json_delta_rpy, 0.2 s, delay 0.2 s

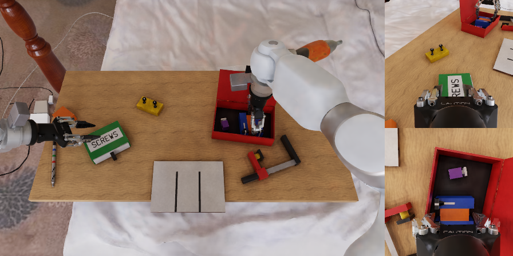R 648 -170 169, 0 -2 -100, 100 9 0, 82. L 558 323 223, 42 -64 -64, -84 -54 0, 45. Camera 147 -7 987, 50 3 -87, 6 -100 -1

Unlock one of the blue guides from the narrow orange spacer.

{"right": {"position": {"x": 0.3, "y": -0.1, "z": 0.6}, "grip": 0.47}}
